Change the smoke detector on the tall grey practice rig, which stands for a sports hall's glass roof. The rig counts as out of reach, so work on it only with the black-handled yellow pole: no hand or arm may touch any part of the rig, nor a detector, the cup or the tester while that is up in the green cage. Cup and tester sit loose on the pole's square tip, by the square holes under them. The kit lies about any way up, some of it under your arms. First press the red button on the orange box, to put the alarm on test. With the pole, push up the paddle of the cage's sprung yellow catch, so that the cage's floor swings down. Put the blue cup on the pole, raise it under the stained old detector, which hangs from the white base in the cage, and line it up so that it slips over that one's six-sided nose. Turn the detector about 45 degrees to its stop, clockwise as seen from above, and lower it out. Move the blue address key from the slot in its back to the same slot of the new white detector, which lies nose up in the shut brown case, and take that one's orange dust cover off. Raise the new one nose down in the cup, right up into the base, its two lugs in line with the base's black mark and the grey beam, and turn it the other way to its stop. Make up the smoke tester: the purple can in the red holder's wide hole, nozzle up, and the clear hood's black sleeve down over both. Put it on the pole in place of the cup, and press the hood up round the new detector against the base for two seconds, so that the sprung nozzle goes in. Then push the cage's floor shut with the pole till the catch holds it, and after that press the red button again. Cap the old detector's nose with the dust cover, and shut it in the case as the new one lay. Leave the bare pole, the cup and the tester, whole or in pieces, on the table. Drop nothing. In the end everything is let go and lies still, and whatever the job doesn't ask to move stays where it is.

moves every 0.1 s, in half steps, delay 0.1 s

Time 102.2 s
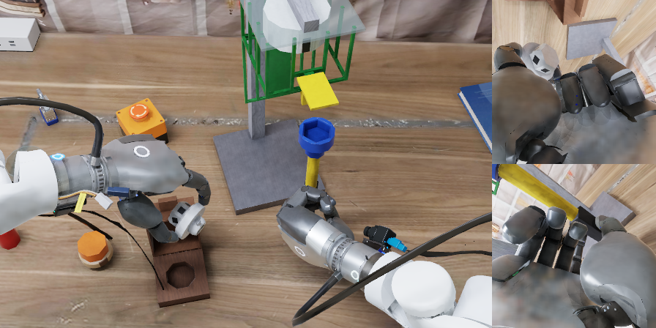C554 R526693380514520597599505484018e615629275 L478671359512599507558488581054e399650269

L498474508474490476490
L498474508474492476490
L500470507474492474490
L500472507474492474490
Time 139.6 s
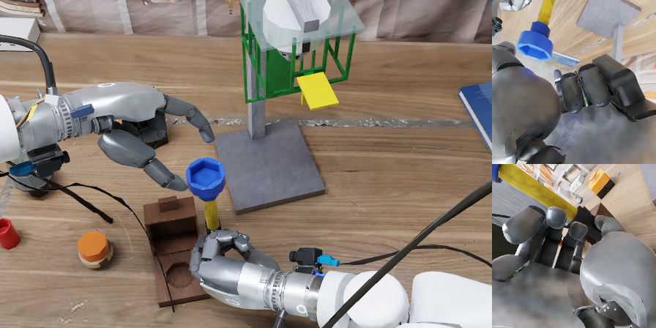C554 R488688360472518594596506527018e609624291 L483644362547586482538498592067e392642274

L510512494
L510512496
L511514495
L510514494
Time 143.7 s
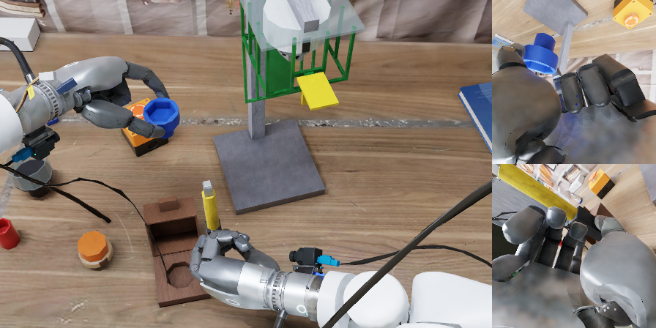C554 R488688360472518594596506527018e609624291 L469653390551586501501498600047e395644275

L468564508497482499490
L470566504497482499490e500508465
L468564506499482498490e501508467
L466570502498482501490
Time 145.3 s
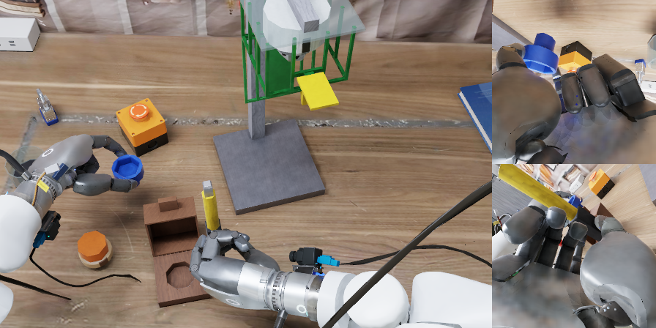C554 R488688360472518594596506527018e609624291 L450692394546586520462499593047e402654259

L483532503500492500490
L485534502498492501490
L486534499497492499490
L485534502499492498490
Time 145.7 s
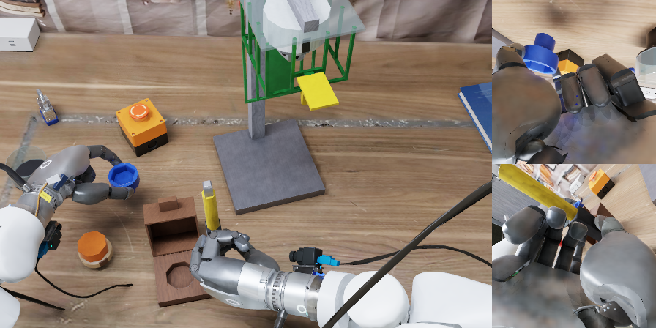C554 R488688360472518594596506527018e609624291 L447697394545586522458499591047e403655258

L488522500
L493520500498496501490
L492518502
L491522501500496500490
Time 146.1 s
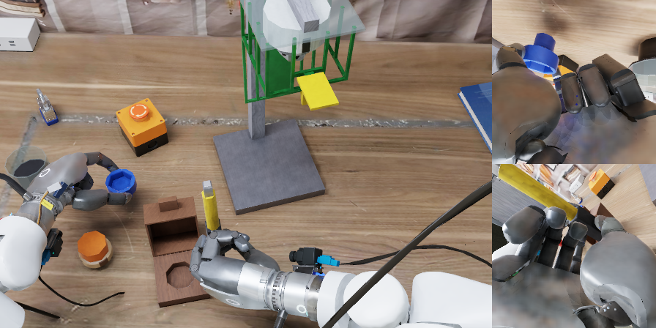C554 R488688360472518594596506527018e609624291 L445702395545586524454499589047e405656257

L495512503
L498510501
L498512501
L497516502
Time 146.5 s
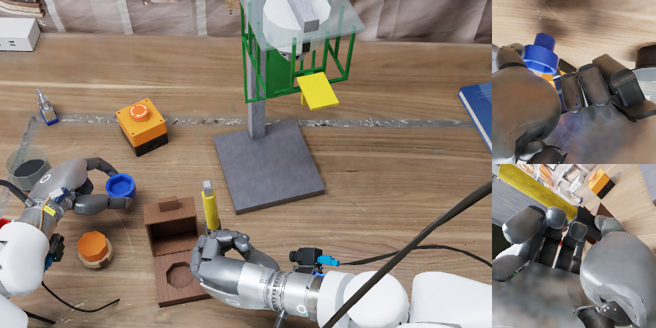C554 R488688360472518594596506527018e609624291 L444705394544586524453499588047e406657257

L497516502
L498510504
L498504504
L498498504
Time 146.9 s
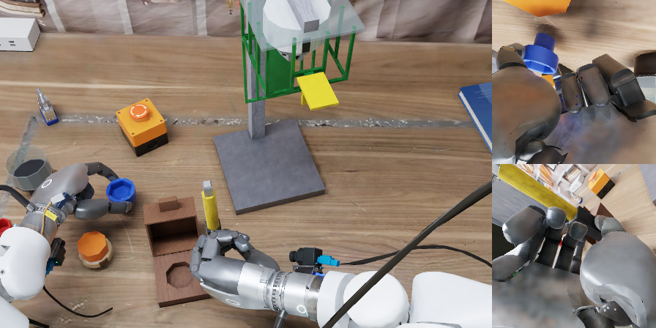C554 R488688360472518594596506527018e609624291 L444708394544586524453500588047e406657257

L498498504
L498498504
L498498504
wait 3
L500506500497498499490
L500512500
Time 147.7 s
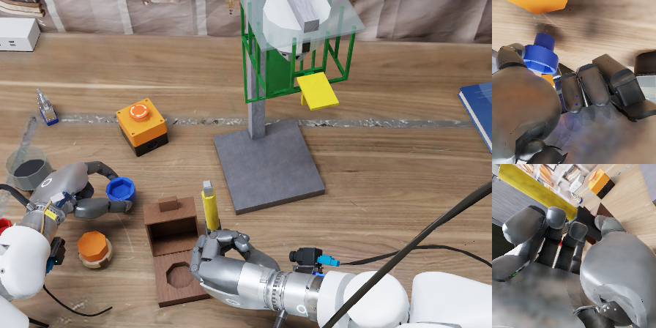C554 R488688360472518594596506527018e609624291 L444708395544586524452500588047e406657258

L502516499497498499490
L500514500497500499490
L500508500497500499526
L500504500497500499526
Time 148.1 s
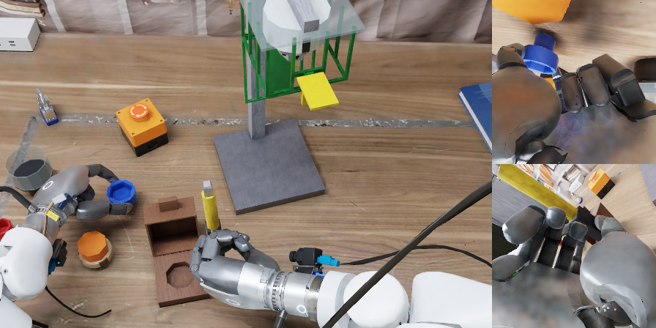C554 R488688360472518594596506527018e609624291 L444710395544587523452501588049e407657258

L502502499499500498515
hold
hold
hold
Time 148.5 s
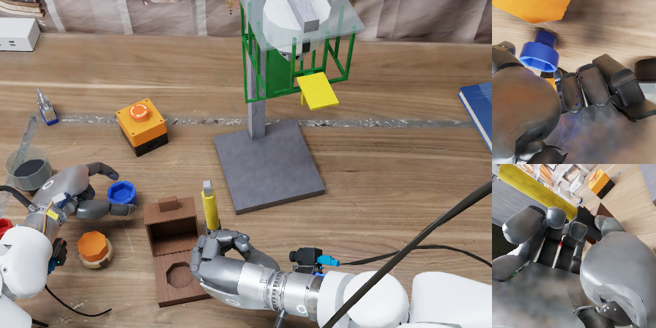C554 R488688360472518594596506527018e609624291 L444710395545586523452502588067e407657258

L491484494
L481464488
L474450488
L472448489
L481466493
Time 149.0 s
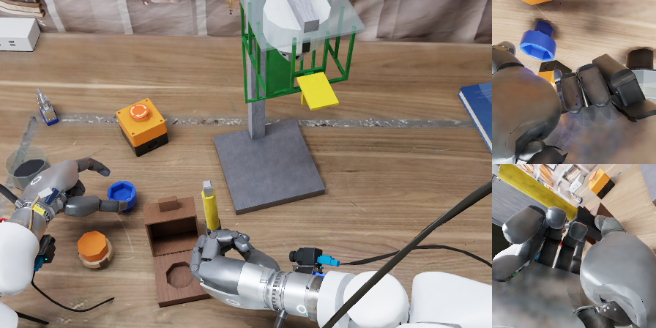C554 R488688360472518594596506527018e609624291 L440704393545586522452502588067e404656256

L490480495
L470488486499500503485
L441490477501500502485
L442492482501498502495
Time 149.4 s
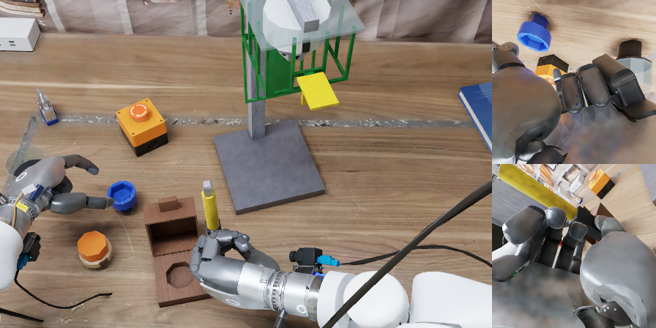C554 R488688360472518594596506527018e609624291 L436700391545586523452502588058e401653253

L438496479
L436492476
L438496479
L436496481
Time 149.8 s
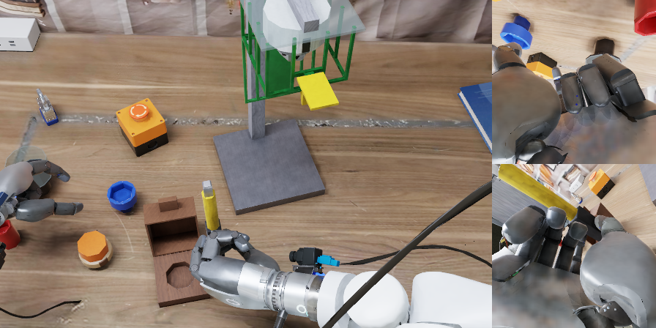C554 R488688360472518594596506527018e609624291 L424698387545586524451501587054e397650248

L433494475
L438496479
L455500483
L467500488
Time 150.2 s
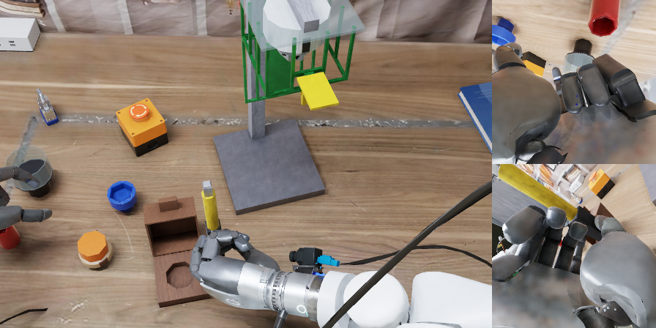C554 R488688360472518594596506527018e609624291 L413697384544586524451501587054e395647245

L467504488501500502500
L467504488
L466508486
L465508489
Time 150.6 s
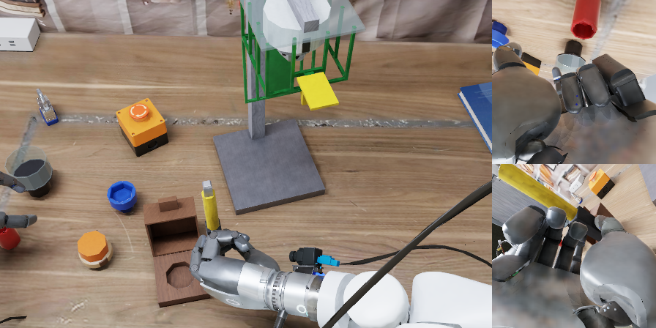C554 R488688360472518594596506527018e609624291 L407697381544586524451501587054e393645244

L465510489
L467512488
L468514489
L469514488
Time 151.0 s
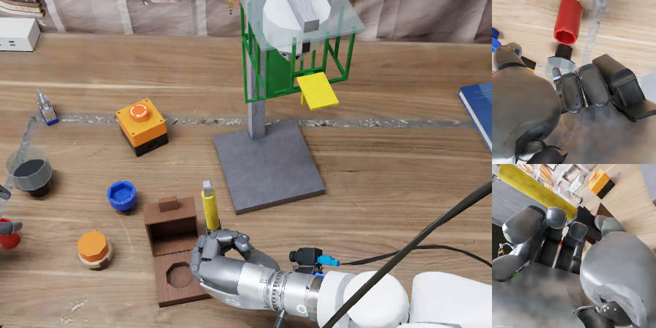C554 R488688360472518594596506527018e609624291 L401699379544586524451500587054e393644243

L469514488500498500500
L469516488
L470516490
L474512492
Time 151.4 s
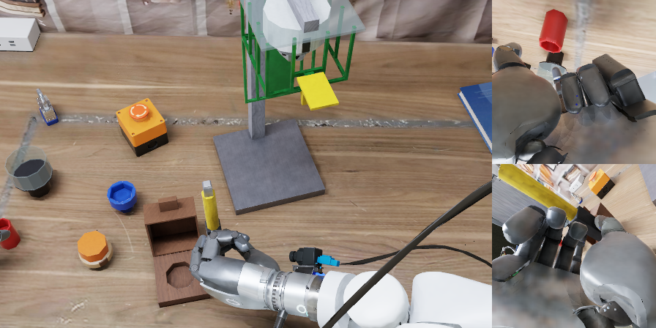C554 R488688360472518594596506527018e609624291 L396702377544586524451501587054e392644244

L479506496
L488502500
L490502499
L490502499
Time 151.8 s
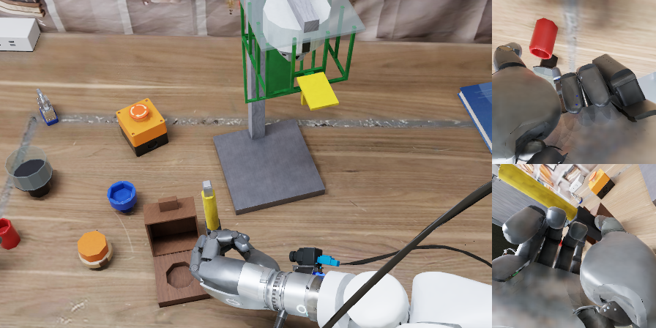C554 R488688360472518594596506527018e609624291 L392704376544586524451501587054e392644244

L486504497
L486504497
L490504499
L494500501
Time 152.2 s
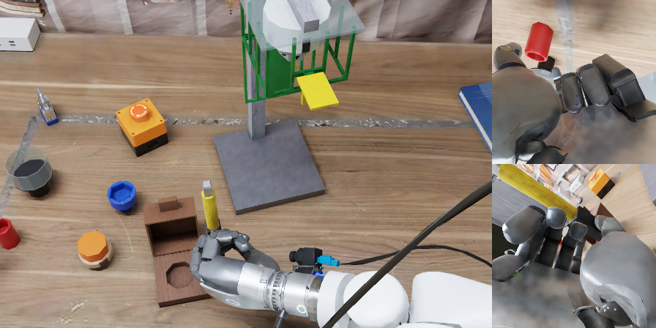C554 R488688360472518594596506527018e609624291 L390705375544586524451501587054e392644245

hold
hold
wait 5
L504508507503508501500
L508514514503518501500
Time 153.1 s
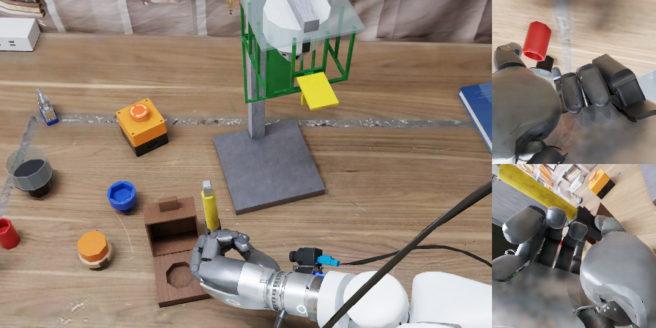C554 R488688360472518594596506527018e609624291 L390705375544586524452500588054e391643246

L508522516500520500500
L507524515498518501500
L508526509498510501500
L509524506
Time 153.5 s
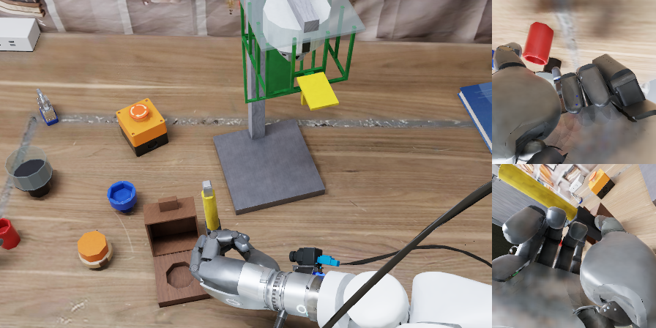C554 R488688360472518594596506527018e609624291 L392708378547586520463499593054e391643257

L509520504
L507512500
L506510501
L507512500
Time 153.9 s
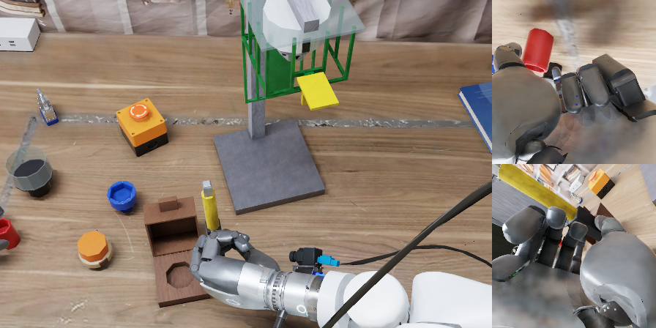C554 R488688360472518594596506527018e609624291 L393711379547586519464499593054e392644259

L510514501
L508514502
L506508501
L502504499
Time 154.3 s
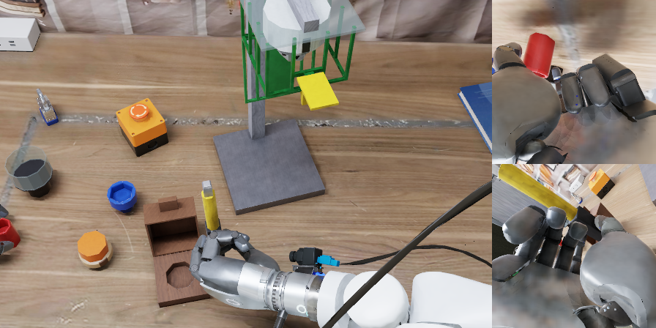C554 R488688360472518594596506527018e609624291 L394713380547586519464499593054e393645261

hold
hold
L502506499498510501500
L502508496497518499500
L496506500497510499460
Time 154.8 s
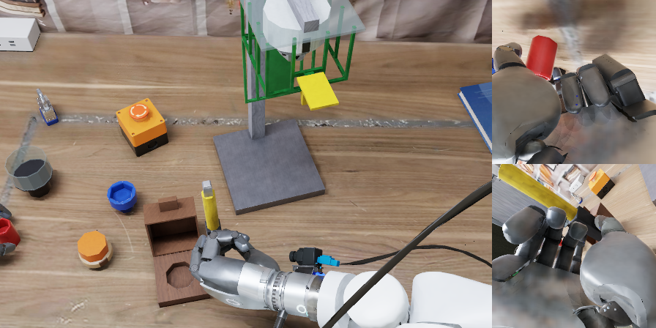C554 R488688360472518594596506527018e609624291 L395714379548586516468499595054e393645263

L496506500498502501460
L501506497498500501484
L501504497500500500484
L501504497500500500484
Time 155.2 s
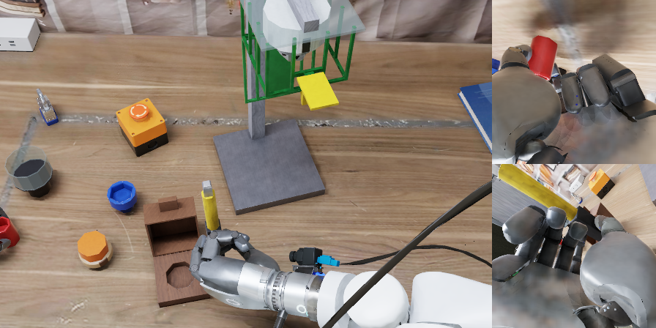C554 R488688360472518594596506527018e609624291 L394714380548586515471499596031e392644268

L500482496
L501456497
L500456500
L501468502
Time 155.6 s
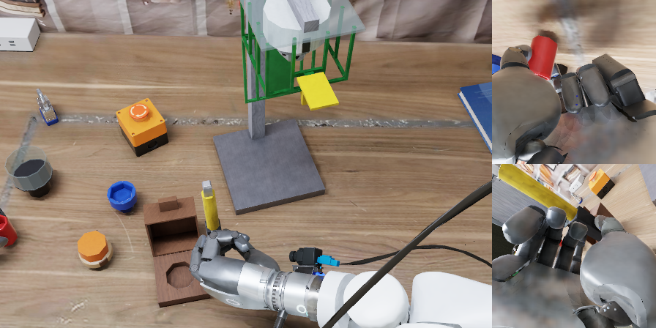C554 R488688360472518594596506527018e609624291 L394710379548586515470500596031e391643264

R493500500498504501490 L520464495500504500490
R484502501498506501490 L535446492
R477502498501506502490 L542440493503506501490
R478502499501508502490 L545440489501508502490
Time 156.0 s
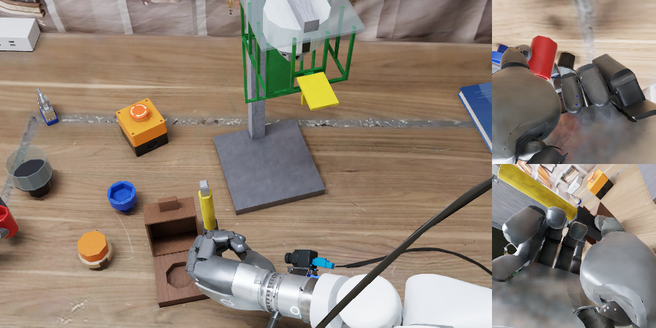C554 R486689360475518595597507524018e608625292 L399702378549586514472501596031e389641257

R478506499500508500490 L545438489501506502490
R478504499498506501490 L541438491503506501490
R478502499498506501490 L543440490502506499490
R479502501500508500490 L543438490502506499490
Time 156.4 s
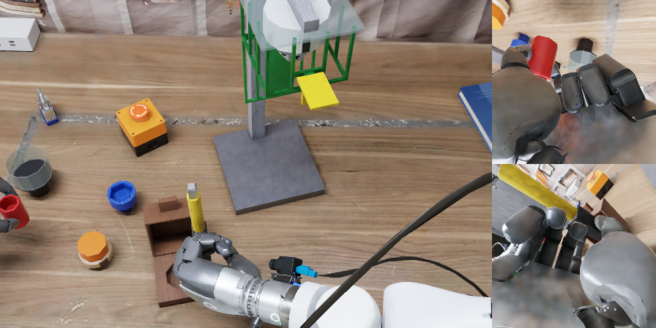C554 R482690360480518596598507519017e604629294 L407691376549586512476501597031e387638250

R478502499500508500490 L543438490503506501490
R478504499498508501490 L541438491501506502490
R479504501498508501490 L544438492
R479504501500508500490 L544440492503506501490
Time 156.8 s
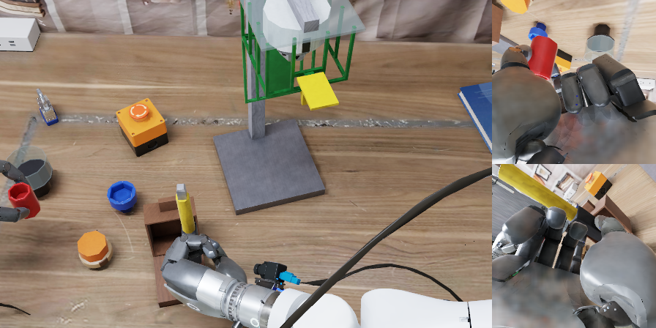C554 R478690360485519597599507513017e600632296 L416680374549586510479501598031e385635246

R481494500500506500490 L545440489503506501490e490480487
R483486499500506500490 L543438490503506501490e488478488
R485480502 L543440490501506502490
R488486500 L543442490500506500490
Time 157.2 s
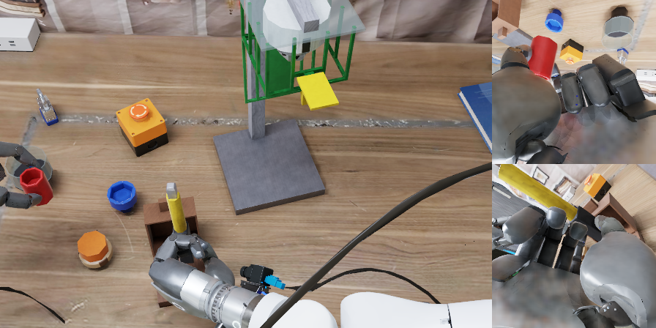C554 R475690359490519598599507509017e596634297 L424669372550586509482500598031e384632243

R497494502 L545438489502506499490
R500496504 L543440490503506501490
R500498504 L545440489501506502490
L548440489501506502490
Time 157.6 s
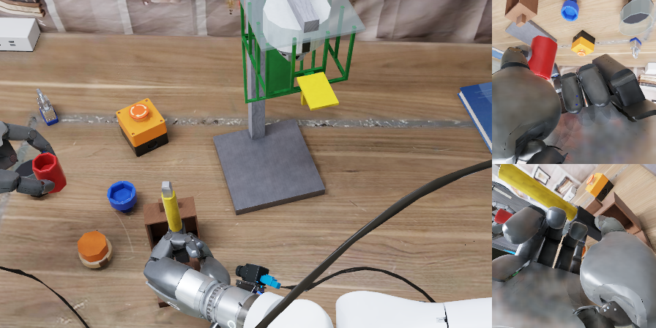C554 R474689359490519598599507509017e596634298 L433658370550586506486501599031e383630243

L546442491503506501490
L549446488503506501490
L555448487503506501490
L555450487503508501490
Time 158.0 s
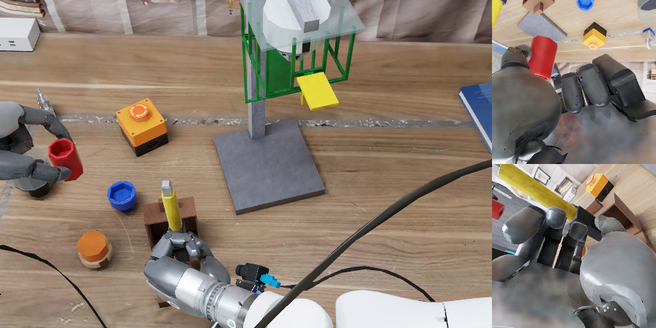C554 R474688360490519598599507509017e596634298 L442648368550586505489501599031e381628244

L545464489502506499490
L534474493502504499490
L532482494501504502490
L534484493501506502490
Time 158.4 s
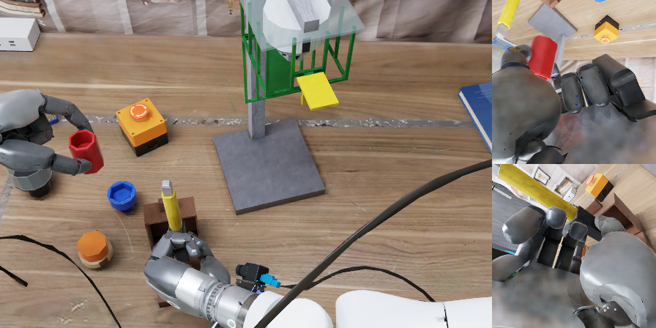C554 R474688360490519598599507508017e596634298 L450642366550586503492501600031e380626246

L535486492
L534490493502504499490
L537494491
L537496491502504499490
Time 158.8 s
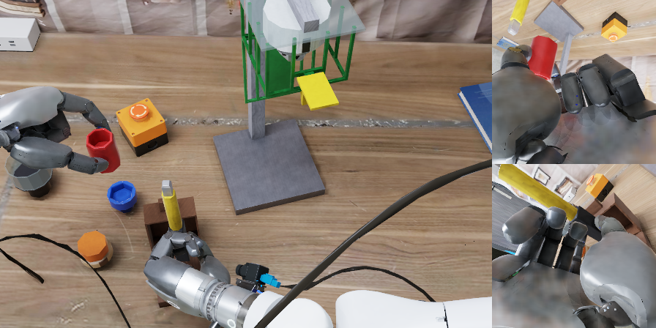C554 R474688360490519598599507508017e596634298 L456640365550586502495500600031e380625249

L536498490502506499490
L534498491
L535500492500504500490
L537500491500506500490
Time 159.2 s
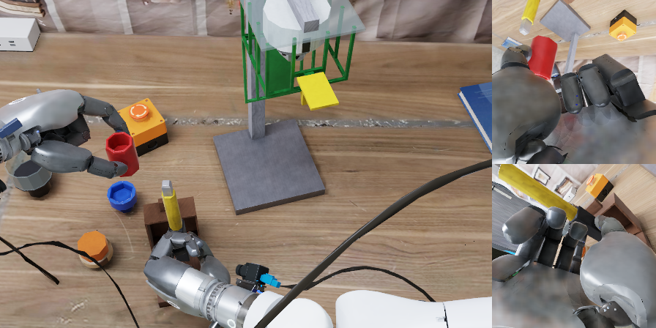C554 R474688360490519598599507508017e596634298 L461641363551586501497500600031e379625250

L534500491
L534500491500504500490
L524498493
L520498495503504501490
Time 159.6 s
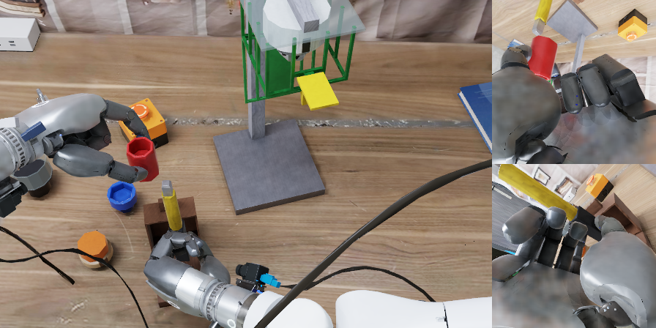C554 R474688360490519598599507508017e596634298 L468641362550586499500501600031e379624253

L521500496
L522500494
L514500496
L509504499500502500490
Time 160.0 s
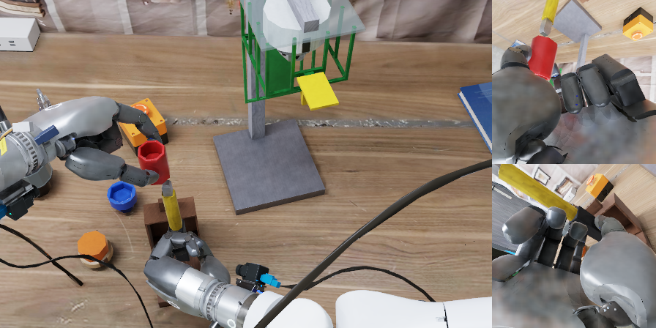C554 R474688360490519598599507508017e596634298 L471642361550586499501500600031e379623254

L507508500
L506510501
L504510500
L503506501
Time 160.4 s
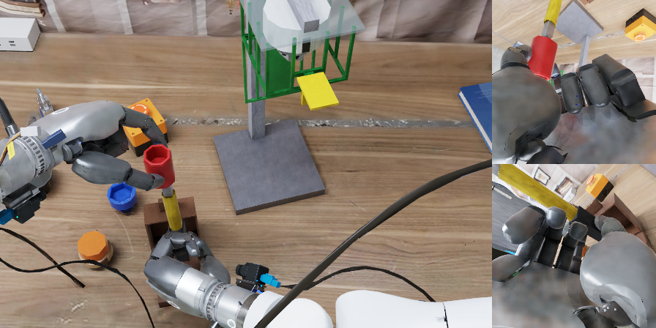C554 R474688360490519598599507508017e596634298 L473644360550587499502500600031e379623255

hold
hold
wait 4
L500504500502506496490
L503508501503510493490
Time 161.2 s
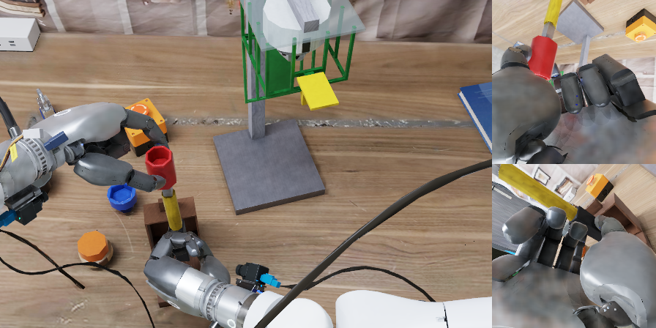C554 R474688360490519598599507508017e596634298 L473644360550586499502500600031e379623255

L498518501500504496490
L498520501
L500512500
L500514500
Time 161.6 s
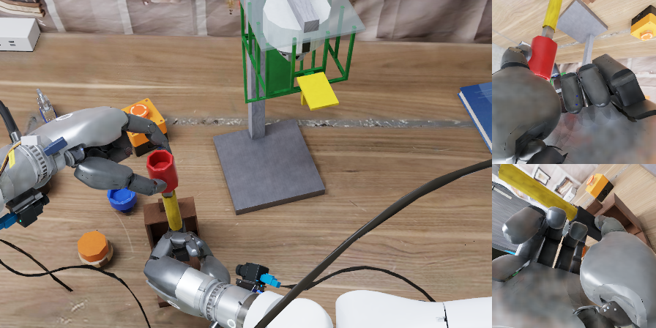C554 R474688360490519598599507508017e596634298 L474647361552585498506499600031e379624254

L500514500
L501516497
L499516498
L500516500
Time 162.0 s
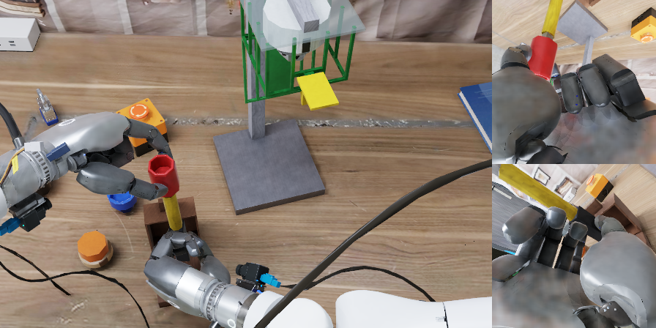C554 R474689360490519598599507508017e596634298 L474649361552585498506498600031e379624254

L500516500
L500510500
L500504500
hold
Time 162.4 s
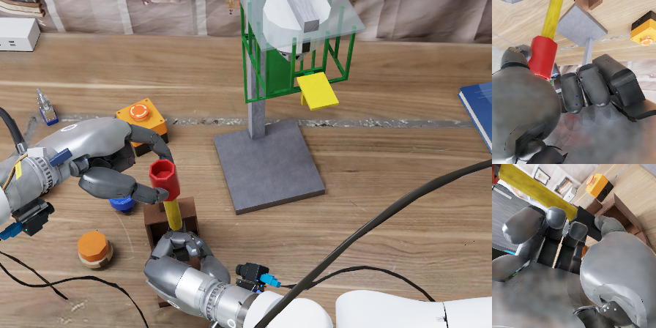C554 R474689360490519598599507508017e596634298 L474651361552585498506499600031e379625254

hold
hold
L500500500500500500526
L500502500500500500526
L500502500500500500516
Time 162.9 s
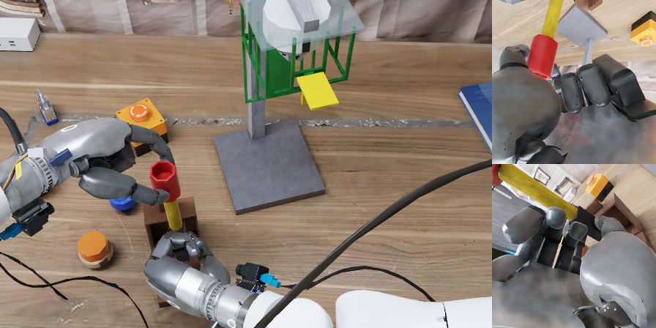C554 R474688360490519598599507508017e596634298 L474652361552585498506499600042e379625254

hold
hold
hold
L490484499
L481468500
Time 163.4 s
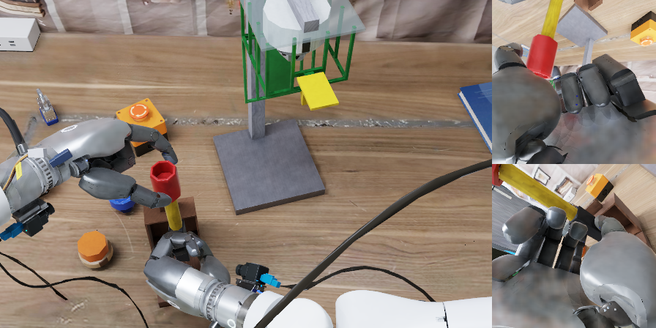C554 R474688360490519598599507508017e596634298 L473651361552585497506499600051e379625254

L476458503
L476458503
L482470502
L489482502
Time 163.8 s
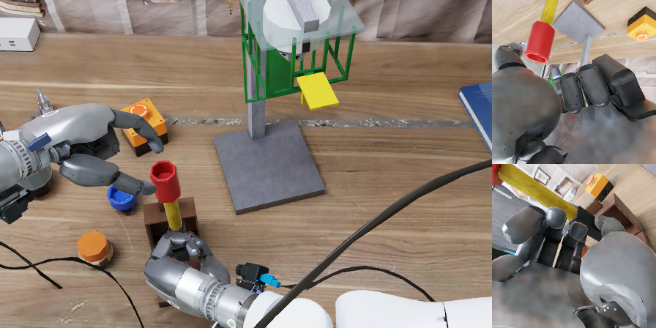C554 R474688360490519598599507508017e596634298 L469644361552585497506499600051e379625252

L469508500499494503491
L444528501499488506491
L434538500499484506500
L460522499498490504500
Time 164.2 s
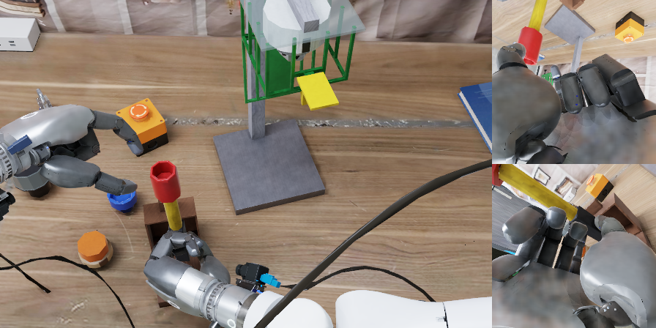C554 R474688360490519598599507508017e596634298 L462647361550587501501499600045e380626248

L458522497498492504500
L443528500500488504500
L432538500499484506500
L460524499498490504500
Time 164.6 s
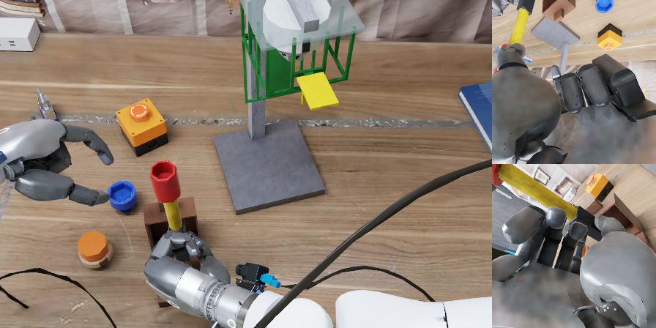C554 R474688360490519598599507508017e596634298 L451652361547588504493499600045e381627241

L461522501498490504500
L444528501499488506500
L433536502499484506500
L458522500499490503500
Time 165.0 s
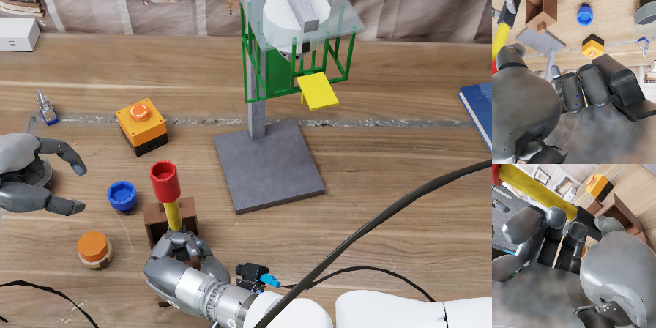C554 R474688360490519598599507508017e596634298 L441658362543590507485499599045e383628236

L460524499498492504500
L446528500500488507500
L433536502499484506500
L458524500498490504500
